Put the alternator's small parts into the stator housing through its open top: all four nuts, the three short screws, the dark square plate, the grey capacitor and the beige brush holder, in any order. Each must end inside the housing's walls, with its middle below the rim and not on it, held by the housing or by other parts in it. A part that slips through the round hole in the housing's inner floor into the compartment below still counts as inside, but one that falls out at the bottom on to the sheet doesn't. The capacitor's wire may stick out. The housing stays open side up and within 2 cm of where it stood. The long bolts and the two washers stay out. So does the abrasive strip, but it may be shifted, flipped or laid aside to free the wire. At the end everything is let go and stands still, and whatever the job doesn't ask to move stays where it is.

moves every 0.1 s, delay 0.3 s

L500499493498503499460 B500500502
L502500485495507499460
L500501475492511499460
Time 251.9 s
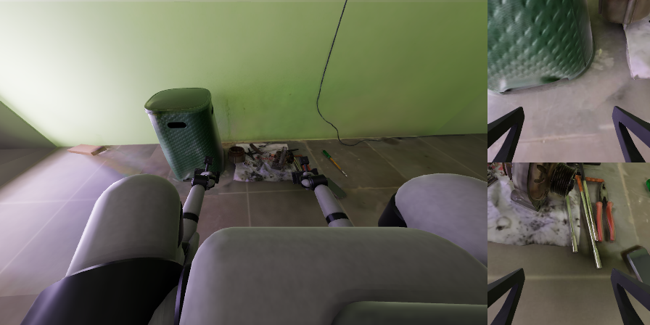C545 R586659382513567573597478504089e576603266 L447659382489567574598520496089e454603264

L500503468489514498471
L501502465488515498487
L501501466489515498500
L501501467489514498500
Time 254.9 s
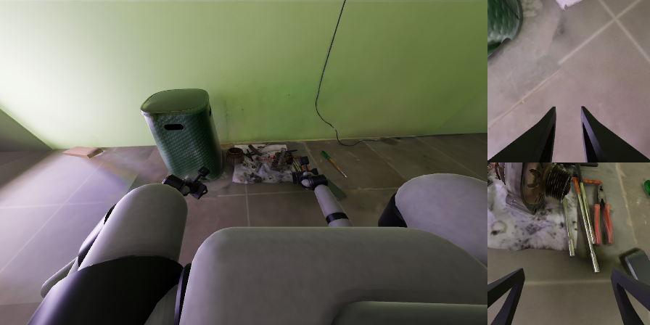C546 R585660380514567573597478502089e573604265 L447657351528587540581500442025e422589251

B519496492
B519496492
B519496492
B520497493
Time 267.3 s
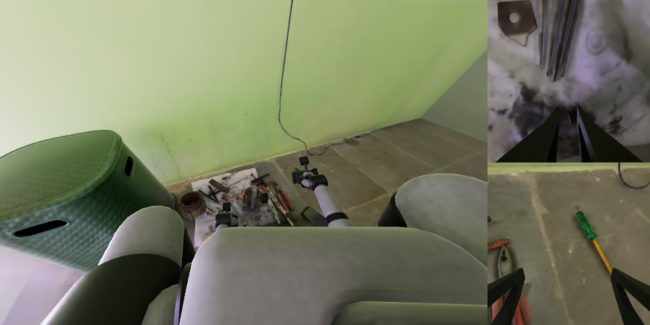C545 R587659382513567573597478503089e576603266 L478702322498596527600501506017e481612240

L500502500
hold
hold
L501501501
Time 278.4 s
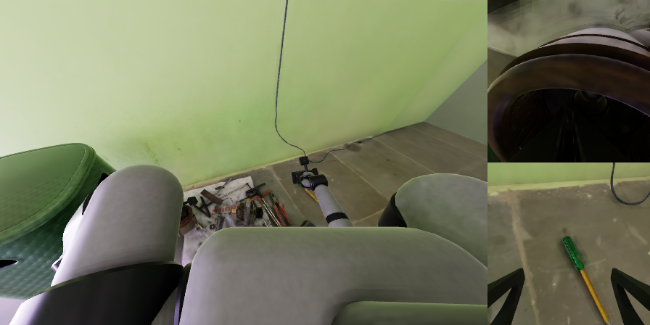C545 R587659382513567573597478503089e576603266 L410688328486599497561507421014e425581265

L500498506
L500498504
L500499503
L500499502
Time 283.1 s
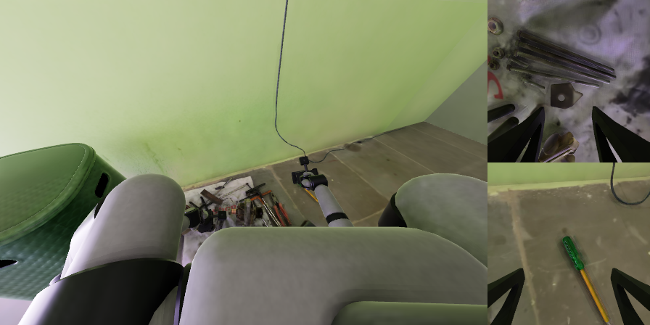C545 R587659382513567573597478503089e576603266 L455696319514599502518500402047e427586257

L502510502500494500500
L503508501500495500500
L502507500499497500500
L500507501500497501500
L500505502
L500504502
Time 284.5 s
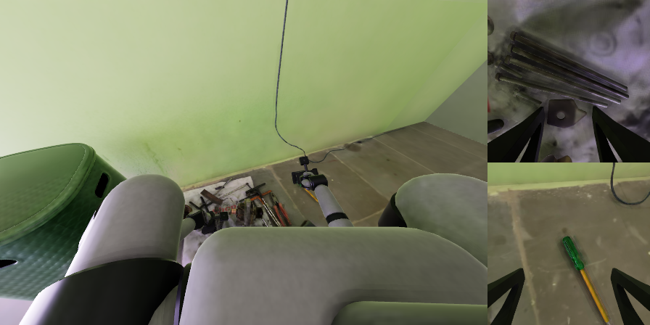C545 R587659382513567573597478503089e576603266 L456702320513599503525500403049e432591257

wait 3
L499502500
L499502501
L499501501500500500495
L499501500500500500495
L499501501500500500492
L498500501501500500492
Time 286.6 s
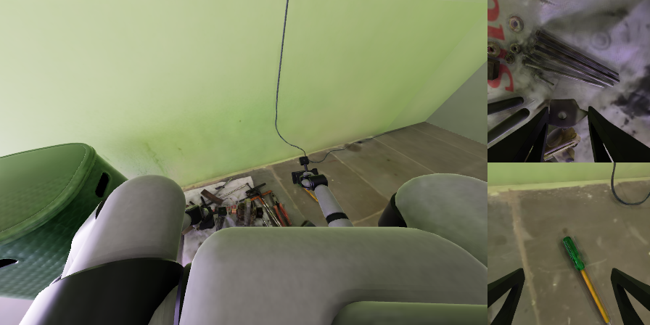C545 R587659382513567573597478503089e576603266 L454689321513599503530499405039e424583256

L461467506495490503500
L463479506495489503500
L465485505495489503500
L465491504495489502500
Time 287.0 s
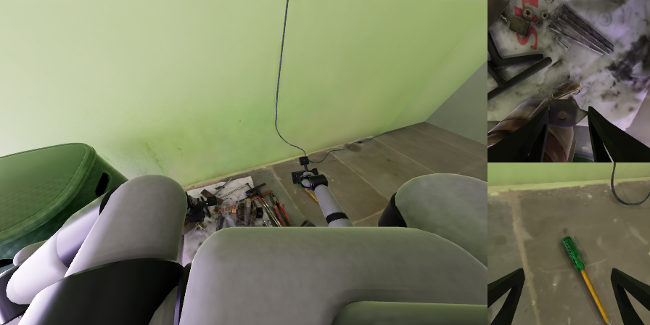C545 R587659382513567573597478503089e576603266 L442671323511599499543495410039e416572256

L461495507495489502500
L460497507495489502500
L466504508496490501500
L472511508497491501500
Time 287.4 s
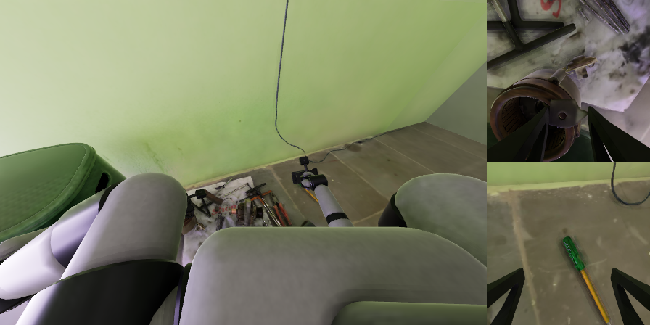C545 R587659382513567573597478503089e576603266 L427668325508600494556491418039e415569258

L484510506498495500500
L497513504
L502516505
L502518502
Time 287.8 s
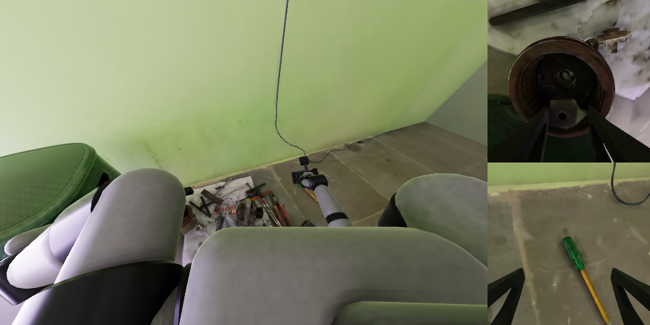C545 R587659382513567573597478503089e576603266 L414672326506599489567488426039e417571261

L503515501
L503512502
L502510502
L501507502
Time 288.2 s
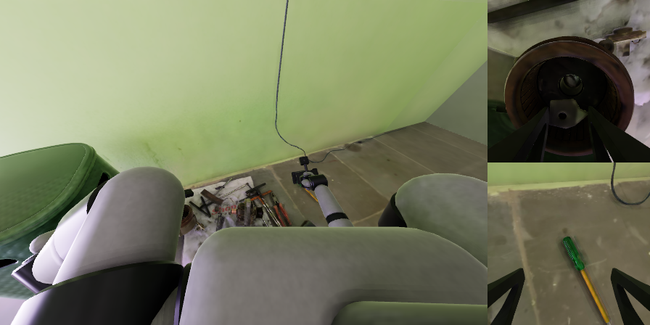C545 R587659382513567573597478503089e576603266 L414678327507599490566488426039e420575262

L501506502
L500506503
L501506503
L501505504
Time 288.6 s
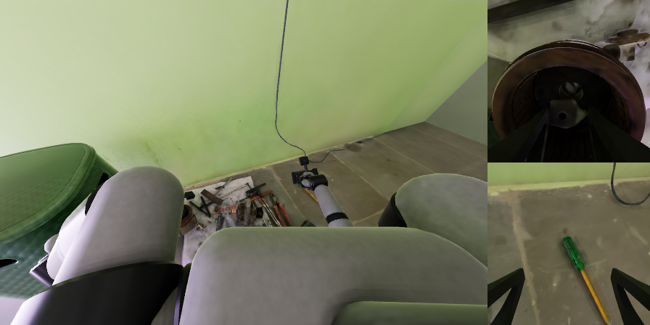C545 R587659382513567573597478503089e576603266 L415682327507599489566487426039e422578263

L500501504501500500514
L499499504501500500507
L499498503
L500498503
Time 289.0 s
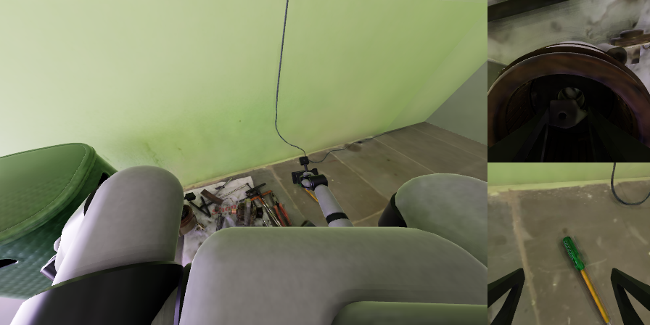C545 R587659382513567573597478503089e576603266 L415684327507599489566487426042e423579264

L500498503
L499498502
L500498502
L500499502
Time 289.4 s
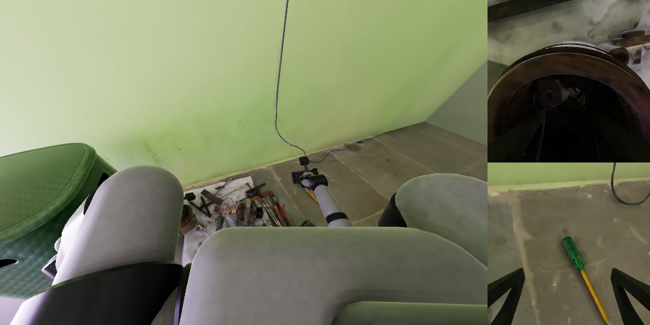C545 R587659382513567573597478503089e576603266 L415684327507599490566487426046e423580264

hold
hold
hold
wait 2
L502487499
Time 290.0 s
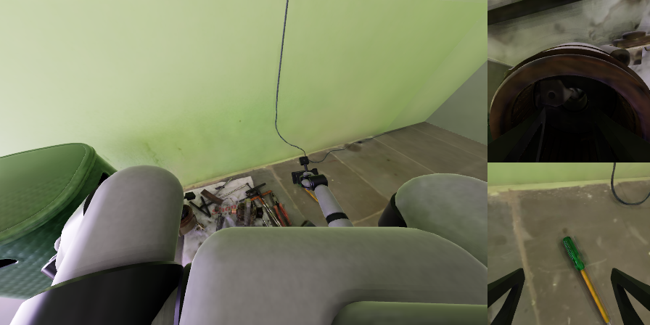C545 R587659382513567573597478503089e576603266 L415684328507599490566488426046e422578264

L504474499
L506463498500499501495
L507461494499498502495
L519475492501492501492
L525491492503485501492
L533505489503482500492
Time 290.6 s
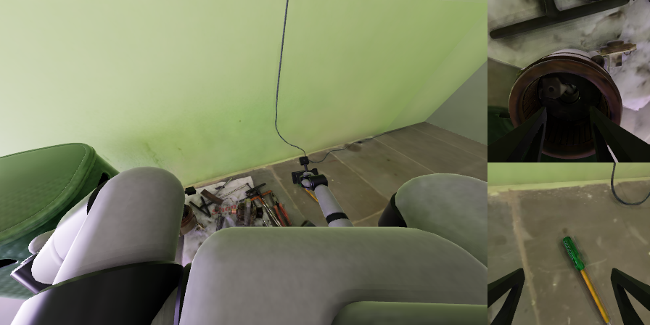C545 R587659382513567573597478503089e576603266 L420670329508599492566489426041e419574261

L541511488503482498492
L529509491502489498492
L527512492501491499492
L527514494502488501492
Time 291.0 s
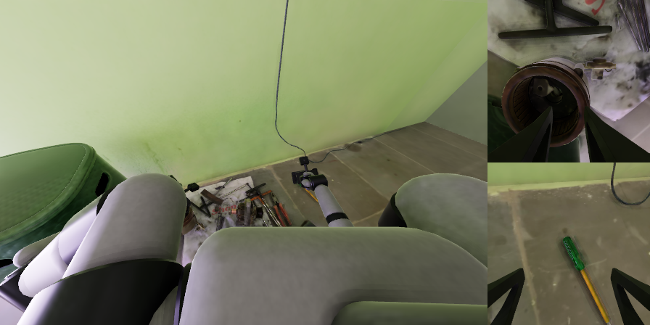C545 R587659382513567573597478503089e576603266 L430668329507600501582495442028e419578257

L533515495503489499492
L535520492502490497495
L529523493501490499500
L530525495502490500500
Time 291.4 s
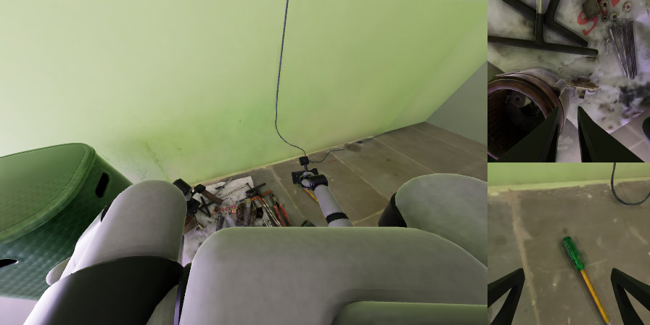C545 R587659382513567573597478503089e576603266 L441672328507600507589497454015e427589253

L521517493500494499500
L520519492500494499500
L516521496501494501500
L523523495500494499500e522512500
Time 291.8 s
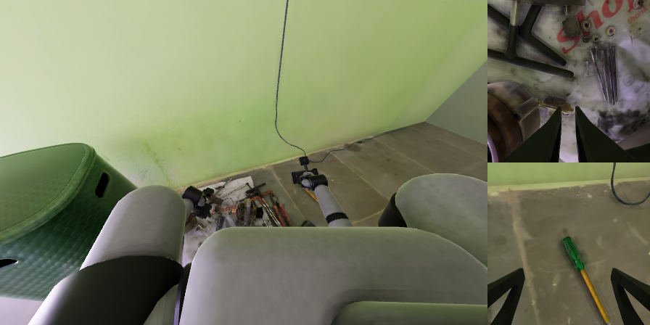C545 R587659382513567573597478503089e576603266 L452680327507599512593497464014e439599250

L518517495499496498500e512506501
L510514499
L503513502
L504513501
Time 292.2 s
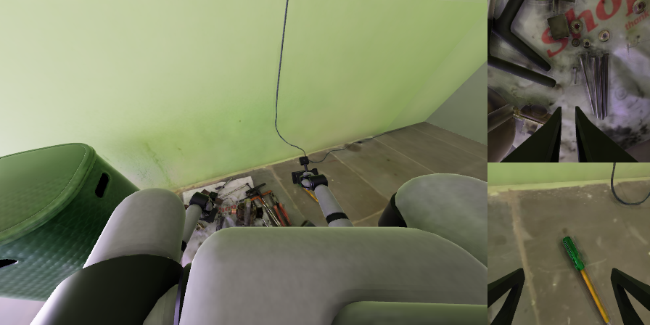C545 R587659382513567573597478503089e576603266 L456687325505599513596499472014e446603249

L505510500
L504508500
L503507501
L503508500
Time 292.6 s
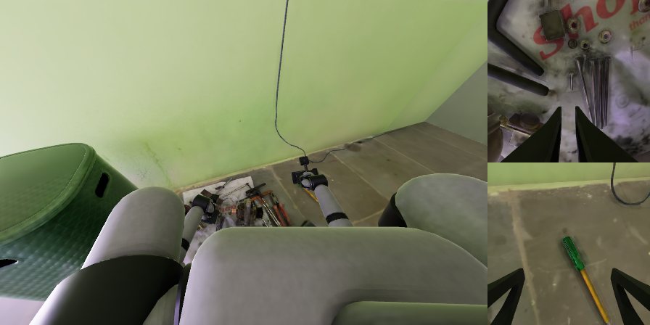C545 R587659382513567573597478503089e576603266 L456692326505599513596499473014e448604250

L504508500
L504508500
L504505500
L504503499
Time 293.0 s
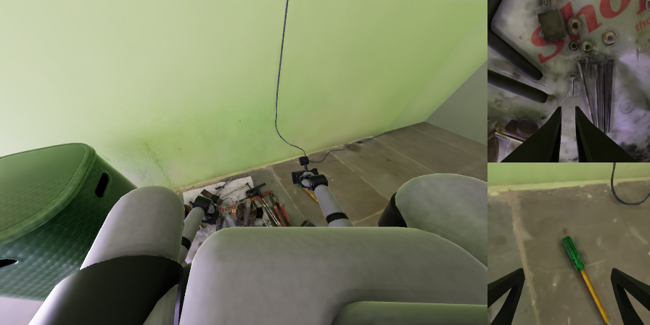C545 R587659382513567573597478503089e576603266 L456694326505599513596499473014e448604252

L504501499
L504501499
L504501499
L504501499
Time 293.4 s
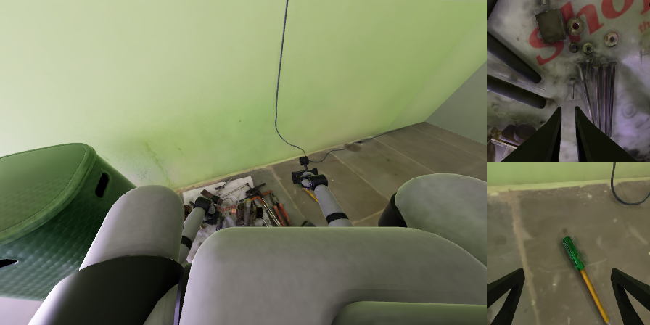C545 R587659382513567573597478503089e576603266 L456695327505599513596499473013e449604252

L502501499
hold
hold
hold
hold
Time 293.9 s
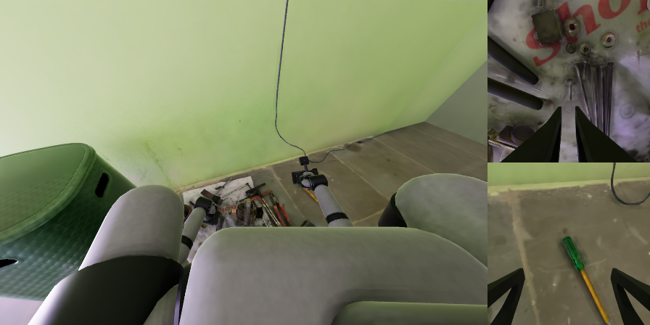C545 R587659382513567573597478503089e576603266 L457696327505599513596499472013e450604253

hold
L501505501
L502509503
L503509504
L503507505
L502506504
L502504502
L502504502
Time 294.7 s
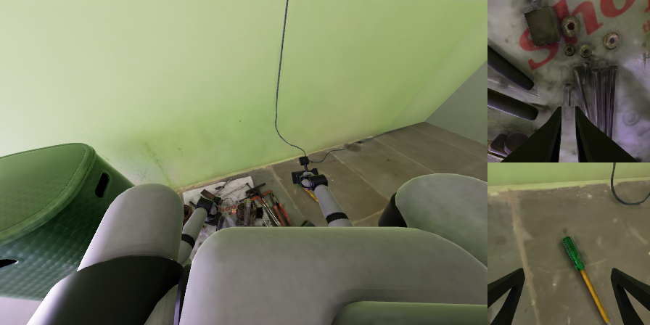C545 R587659382513567573597478503089e576603266 L457699327505599512596499472013e451604255

L502505502
L501505502
L501503502
hold
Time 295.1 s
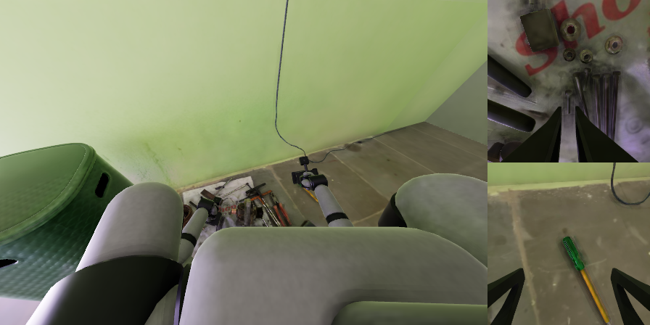C545 R587659382513567573597478503089e576603266 L458702328505599512596499472013e452604256

hold
hold
hold
hold
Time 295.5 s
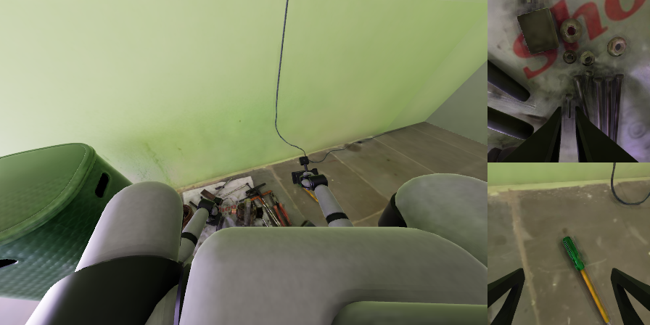C545 R587659382513567573597478503089e576603266 L458702328505599513596499472013e452604257

L500501500
L500502500
hold
hold
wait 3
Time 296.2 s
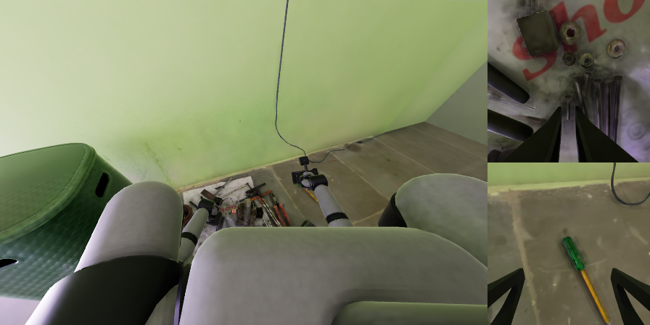C545 R587659382513567573597478503089e576603266 L458702328505599513596498472013e452604257

hold
L500501499501501500495
L500500500501501500495
L499500501501500501495
L498500501501500501495
L497500500
L496499500
L497500499
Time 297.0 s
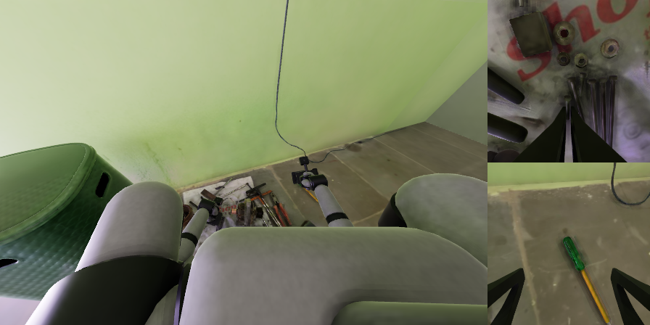C545 R587659382513567573597478503089e576603266 L459702328506599513596498471002e452605257

L497500498
L497500499500499501506
L497500499
L499500498
hold
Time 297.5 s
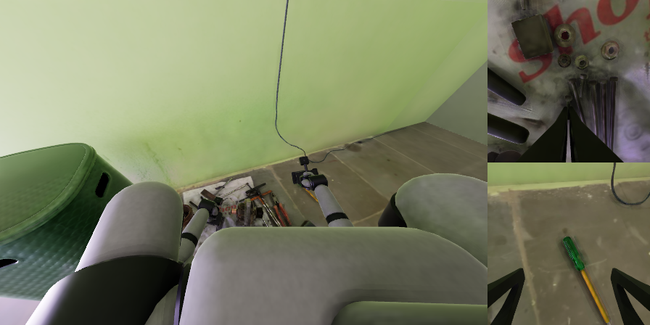C545 R587659382513567573597478503089e576603266 L459702329506599513596498471002e453605256

hold
hold
hold
L499493500
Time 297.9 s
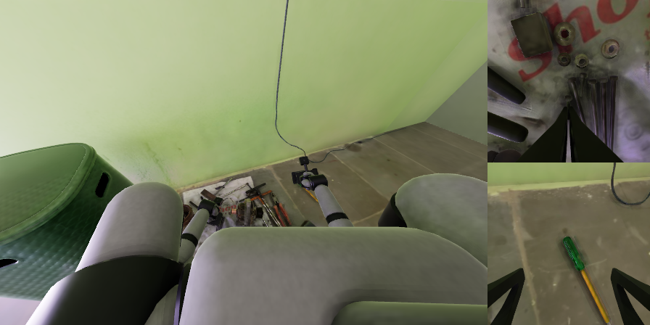C545 R587659382513567573597478503089e576603266 L459702328505599514596499471002e452605256

L499486499
L492471499498503501500
L483461497497506502500
L474452499497510504500
L473449500497513505500
L464453502496515505500
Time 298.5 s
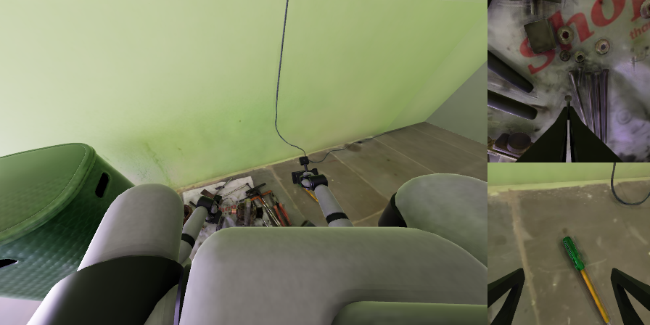C545 R587659382513567573597478503089e576603266 L456692328505599512595500468002e446602254

L457458502495515506500
L453472502495515507500
L458484502496515506500
L465491503497512505500
